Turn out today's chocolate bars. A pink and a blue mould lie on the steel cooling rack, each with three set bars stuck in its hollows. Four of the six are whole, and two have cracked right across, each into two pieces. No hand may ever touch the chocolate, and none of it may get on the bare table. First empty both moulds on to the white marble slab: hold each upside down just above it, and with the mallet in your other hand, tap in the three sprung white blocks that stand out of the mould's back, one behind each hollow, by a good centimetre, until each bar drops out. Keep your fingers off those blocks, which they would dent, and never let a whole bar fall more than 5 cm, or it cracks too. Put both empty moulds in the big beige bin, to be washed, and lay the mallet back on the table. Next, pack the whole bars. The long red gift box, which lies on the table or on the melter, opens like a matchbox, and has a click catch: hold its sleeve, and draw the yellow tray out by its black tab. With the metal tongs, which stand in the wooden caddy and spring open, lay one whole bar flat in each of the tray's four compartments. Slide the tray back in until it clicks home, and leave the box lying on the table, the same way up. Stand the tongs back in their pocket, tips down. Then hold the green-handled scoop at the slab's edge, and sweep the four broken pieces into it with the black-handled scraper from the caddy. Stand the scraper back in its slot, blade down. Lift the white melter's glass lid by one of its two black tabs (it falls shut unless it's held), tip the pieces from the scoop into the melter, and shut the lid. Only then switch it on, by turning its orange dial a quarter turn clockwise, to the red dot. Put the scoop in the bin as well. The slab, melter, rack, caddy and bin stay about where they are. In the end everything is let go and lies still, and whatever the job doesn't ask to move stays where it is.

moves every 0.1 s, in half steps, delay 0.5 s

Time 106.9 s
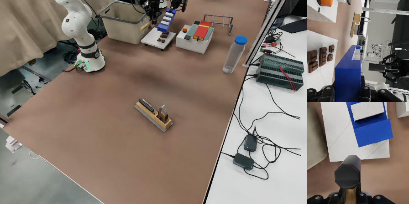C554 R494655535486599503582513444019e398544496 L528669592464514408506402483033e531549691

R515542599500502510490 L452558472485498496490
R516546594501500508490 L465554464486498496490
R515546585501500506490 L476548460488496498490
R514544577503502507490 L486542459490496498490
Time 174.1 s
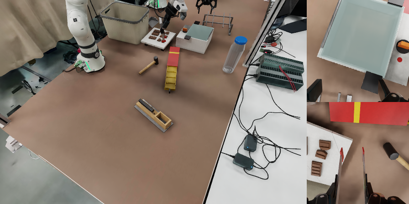C554 R511662522460591502491498400050e430555499 L597668581496595470401501514089e537553685

R502504498
R502504498
R502504498
R502502498
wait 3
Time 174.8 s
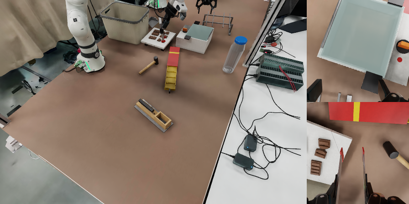C554 R510662522459591502491498400050e430555499 L597668581496595470401501514089e537553685

R504502527502504500500
R505504556502510500500
R505506582500516500500
R505510600498518498500
R507510600498516498500
R509510601498518498500
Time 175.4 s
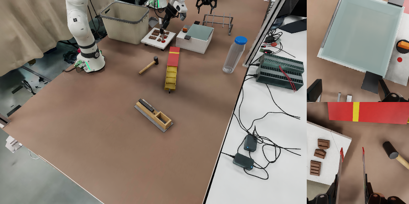C554 R510663522459591502491498400050e430556499 L597668581496595470401501514089e537553685

R513510599499518496500
R515510596499520496500
R514518593499518496500
R513524585499516496500
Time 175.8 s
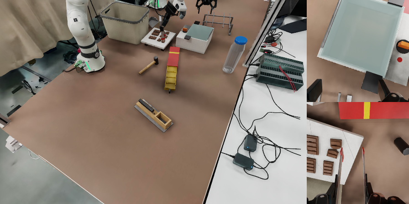C554 R510663533458591506483499401050e431557501 L597668581496595470401501514089e537553685

R513528575499514496500
R513526561501512496500
R511530544501510496500
R511532530501508496500
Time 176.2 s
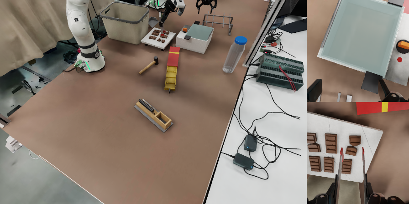C554 R510663547459591509475498403050e433559505 L597668581496595470401501514089e537553685

R509532520501506496500
R507530517
R506526515
R503524517
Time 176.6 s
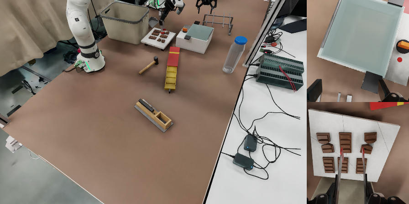C554 R511666557460591512468498405050e435561508 L597668581496595470401501514089e537553685

R503524517499504496500
R503522517
R502518514
R502512512
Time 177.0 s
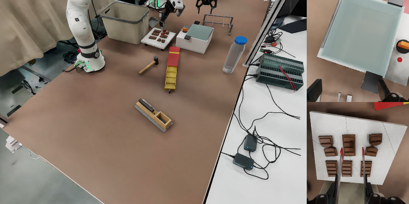C554 R512670559460591513466498406050e436563509 L597668581496595470401501514089e537553685

R500508510
R500506510
R500506510
R501506508
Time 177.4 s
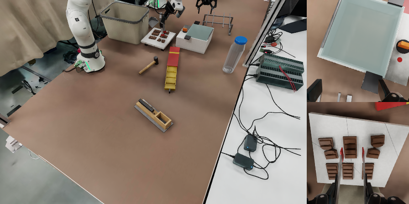C554 R512673560460591513465498406050e437563510 L597668581496595470401501514089e537553685

R499506508
R497506504
R496504499
R496502497
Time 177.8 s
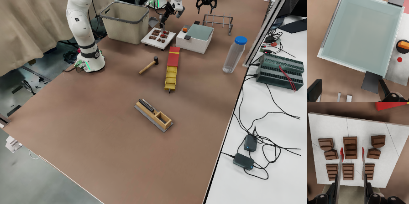C554 R512673560460591513464498407050e438564510 L597668581496595470401501514089e537553685

R497500495
R497498495
R499498496
R499496496
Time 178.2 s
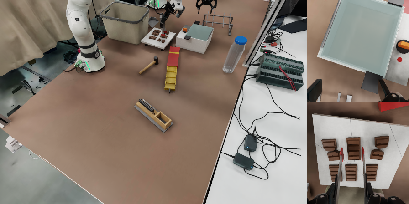C554 R513674562462591513464499407050e437564510 L597668581496595470401501514089e537553685

R498496498
R498496498
R498496498
R499502496
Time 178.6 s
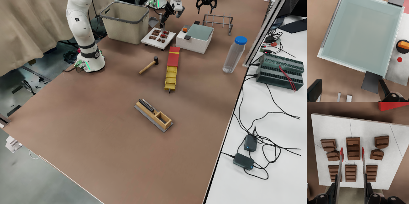C554 R512674561462591513464499407050e437564510 L597668581496595470401501514089e537553685

R501510496
R501516496
R501520496
R502522498
R502522498
R504520501
R504520501
R506518501
R506516503
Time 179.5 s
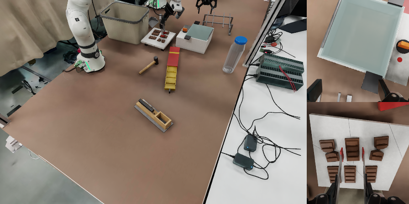C554 R512676561462592513464498407050e437564510 L597668581496595470401501514089e537553685

R506514503502496500460
R508512503502496500460
R508510503502496500460
R506510503502496500460
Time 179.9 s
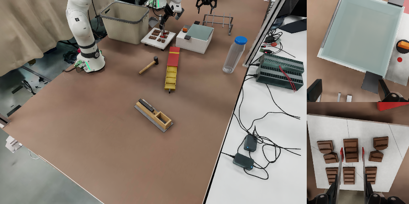C554 R512677561462592513463498407050e437564510 L597668581496595470401501514089e537553685

R508510503502496500460
R508510503502498500460
R508510503
R506508503
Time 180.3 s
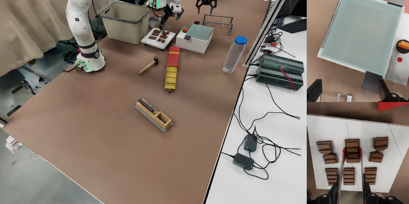C554 R512678561462592513463498407044e437564510 L597668581496595470401501514089e537553685

R506504503
R504504503
R504504503
R502504502
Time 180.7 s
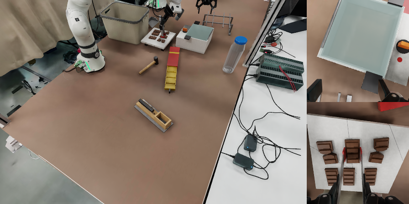C554 R512678560462592513464499407044e438564510 L597668581496595470401501514089e537553685

R502504500
hold
R502484500
R502464500
R502440476500498500490
R500416451498496498490
R494418420
R488426397496494497490
R482440384494494497490
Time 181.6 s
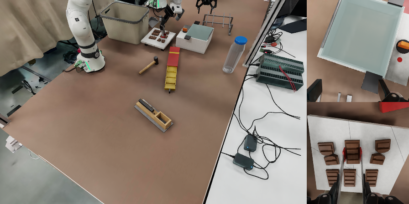C554 R513678561462592513465499406044e438565510 L597668581496595470401501514089e537553685

R473456378494494499490
R466466379492494499490
R464470383494494499490
R466472383494492499490
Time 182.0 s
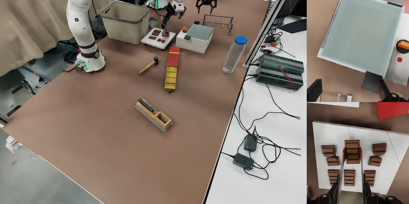C554 R516673557464592515465501406044e438563508 L597668581496595470401501514089e537553685

R468472384494492497490
R469474386494494497490
R471476386495494495490
R473476388495494495490
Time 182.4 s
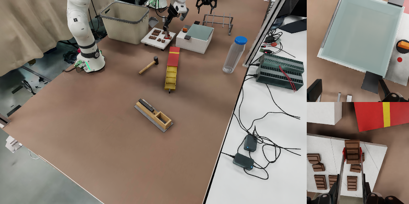C554 R518671542466593514467502406044e436560503 L597668581496595470401501514089e537553685

R475478391495494493490
R475480391495494493490
R477480391495494493490
R476480393495494493490
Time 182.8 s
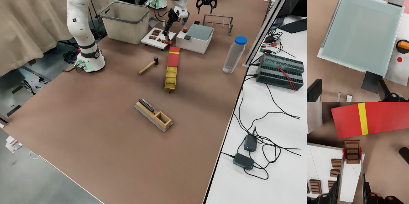C554 R518671527466593512470501405044e434558499 L597668581496595470401501514089e537553685

R477482391495494493490
R477482391495494493490
R476482395495494493490
R478482395495494493490
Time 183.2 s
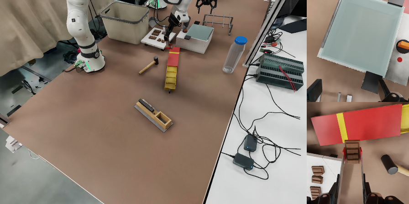C554 R518672512467594511472501404044e433557496 L597668581496595470401501514089e537553685

R478480395495494493490
R478480397495494495490
R478482397495494495490
R480482398495494495490
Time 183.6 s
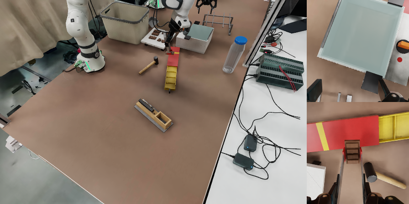C554 R519673497470595509474501403044e432556492 L597668581496595470401501514089e537553685

R481484400495494495490
R482488398497494495490
R484490396497494495490
R486494399495494495490
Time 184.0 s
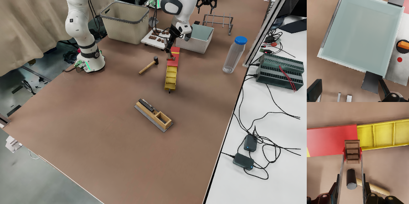C554 R519674482472596508476501403044e432556489 L597668581496595470401501514089e537553685

R486498397495494495490
R488498399495494495490
R487498401495494495490
R488502407494494497490
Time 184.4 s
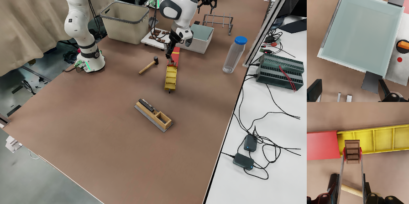C554 R519675468474596507478501402044e432556485 L597668581496595470401501514089e537553685

R488502419494494497490
R490502432494496497490
R490502448494496499490
R488502460496496499490
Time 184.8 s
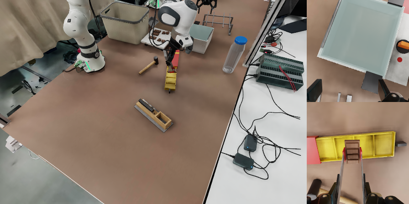C554 R519677454476597506481501402044e433557482 L597668581496595470401501514089e537553685

R487500468
R488496472
R488494474
R488492476496498497490
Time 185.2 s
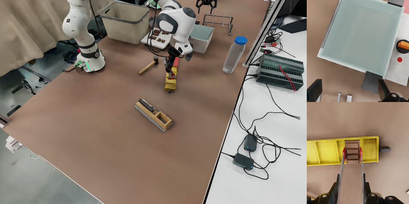C554 R518681443478598505482501402044e434558479 L597668581496595470401501514089e537553685

R487492478
R485492479
R484488483
R484484487
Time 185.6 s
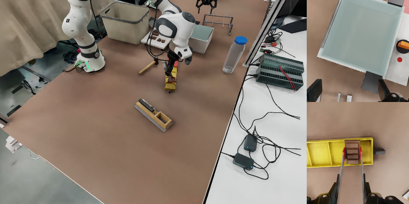C554 R517684439478598505483501401044e436560478 L597668581496595470401501514089e537553685

R485482492
R485480494
R485478494
R485480496
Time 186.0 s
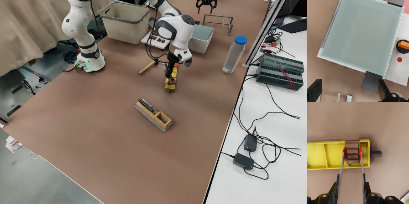C554 R517686437479598504484501401044e437560477 L597668581496595470401501514089e537553685

R486480498
R488484502
R491490507
R495496505
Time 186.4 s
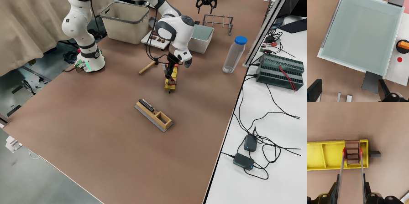C554 R517687436479598504484500401044e437561477 L597668581496595470401501514089e537553685

R497500504
hold
R500504498
R503502496
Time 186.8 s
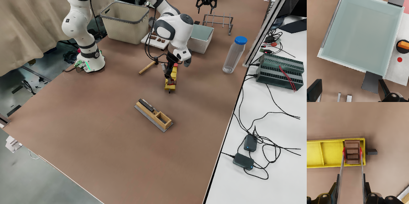C554 R516684435480598503484500401044e435559477 L597668581496595470401501514089e537553685

R502502498
R504502499
R504502499
R504502499
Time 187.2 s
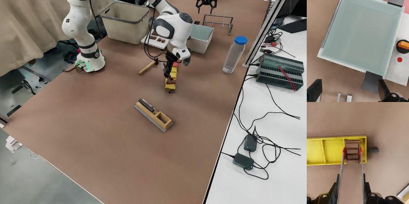C554 R515684436480598503485500401044e434559477 L597668581496595470401501514089e537553685

R504502499
R504502499
R504512499498496502490
R504522499498494502490
R502528500500494502490
R500530502
R500528502
R498524502
R498520502
R497518504
R497516504
R497514504
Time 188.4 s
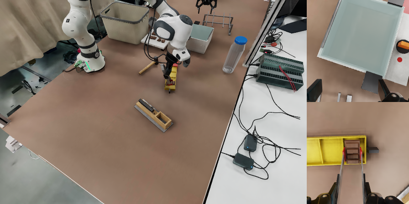C554 R515687436478598502486499401044e436559477 L597668581496595470401501514089e537553685

R497510504502496498514
R497508504502496498505
R499506504502496498505
R499506504
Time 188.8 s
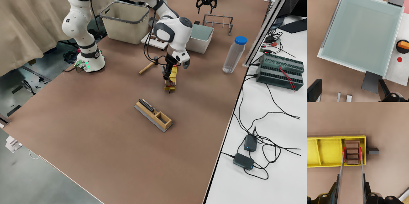C554 R514689435478598501486498401044e437560477 L597668581496595470401501514089e537553685

R499506506
R499506506
R499504504
hold
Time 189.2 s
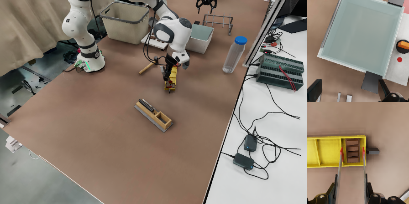C554 R514690435478598501486498401049e437561477 L597668581496595470401501514089e537553685

hold
hold
R506480499
R514460498
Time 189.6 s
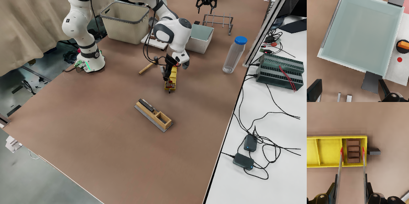C554 R514691436478598501487498401049e437561477 L597668581496595470401501514089e537553685

R516434525502504500500
R514412553501506504500
R502414579503510507500
R489426595501512508500
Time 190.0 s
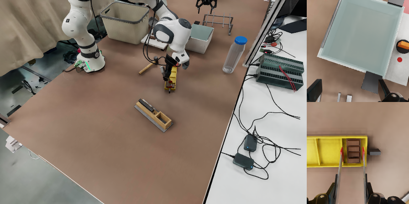C554 R514691436478598501488499401049e437560477 L597668581496595470401501514089e537553685

R481442598500512510500
R470458601500512510500
R462466599498512510500
R459468597498512510500
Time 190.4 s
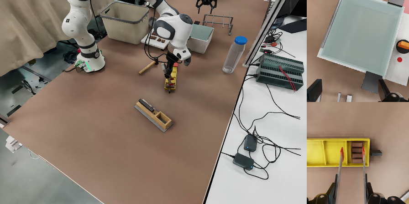C554 R516685439480598502488500401049e435559478 L597668581496595470401501514089e537553685

R456468598498512510500
R456466598498510510500
R456466598500512510500
R456468598500512510500
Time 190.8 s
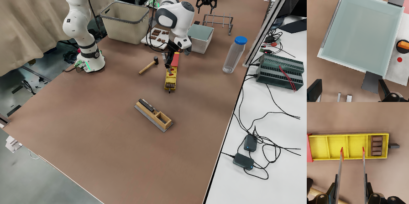C554 R517678453478597504485501401049e430555481 L597668581496595470401501514089e537553685

R456470598501512508500
R458470599501512508500
R458470603501514508500
R457470605503514509500
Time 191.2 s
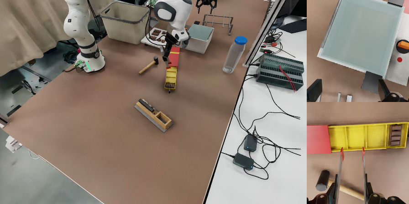C554 R513675467475597505483500401049e427553484 L597668581496595470401501514089e537553685

R457472605503514509500
R458472603503514509500
R458472603502514510500
R458472601502514510500
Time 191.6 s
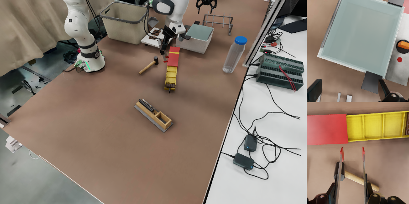C554 R510673480473596505481500402049e423551487 L597668581496595470401501514089e537553685

R460472603502514510500
R460472603502514510500
R460474601502514510500
R460474601502514510500
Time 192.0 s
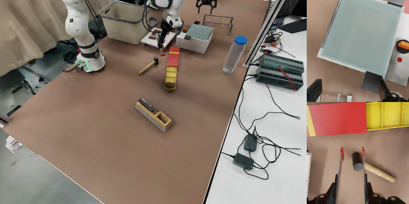C554 R506670495472596506478500402049e420549490 L597668581496595470401501514089e537553685

R460474601500514510500
R460474601500514510500
R460476601500514510500
R462476601502514510500
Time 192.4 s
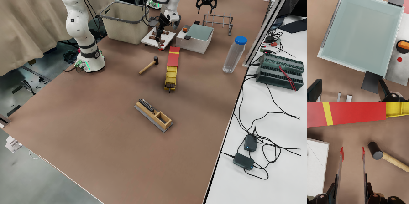C554 R503668509470595508475500403049e418549492 L597668581496595470401501514089e537553685

R464478600502514510500
R466480600502514510500
R468482600500514510500
R472486603500512510500
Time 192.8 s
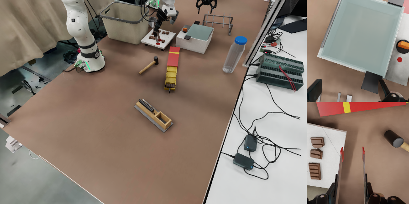C554 R499667524468594509472500404049e417548494 L597668581496595470401501514089e537553685

R482488576500510510500
R487498569500512510500
R490506561500512510500
R493512560500512510500
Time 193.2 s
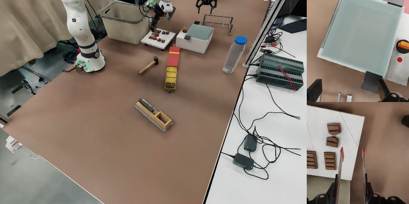C554 R495666538466594511469501405049e416548497 L597668581496595470401501514089e537553685

R496520552501510508500
R501524545501510506500
R505524535501510506500
R506522529501510506500
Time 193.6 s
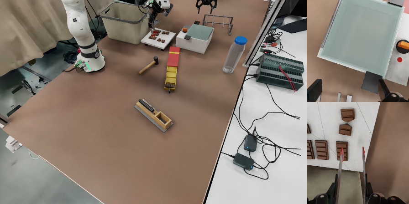C554 R491665548465593512467500406049e416548499 L597668581496595470401501514089e537553685

R506518527501510506500
R506516527501510504500
R506514529499508504500
R504514529499508504500
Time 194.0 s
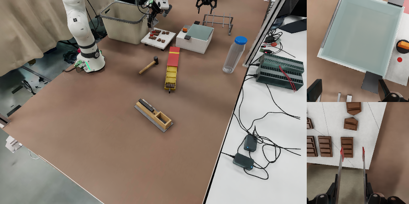C554 R489669553463592513466500406049e418550500 L597668581496595470401501514089e537553685

R502510527499508504500
R504506523499508504500
R505500521499508504500
R505498519501508504500
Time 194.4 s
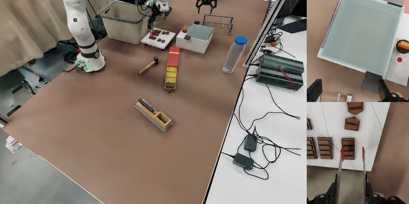C554 R489672554463592514465500406049e420550501 L597668581496595470401501514089e537553685

R505496519501508504500
R505496519501508504500
R506498515499506504500
R502500510
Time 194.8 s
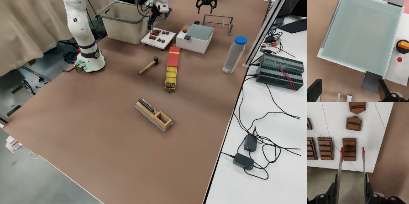C554 R489674555463592513465499406049e421551502 L597668581496595470401501514089e537553685

hold
hold
R497496495
R495496493
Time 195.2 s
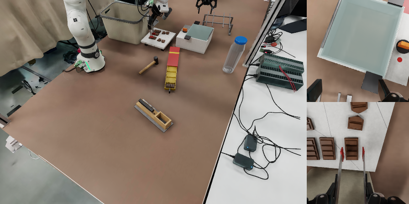C554 R490674557462591515463500407049e422551502 L597668581496595470401501514089e537553685

R497494495
R496496497
R496498499
hold
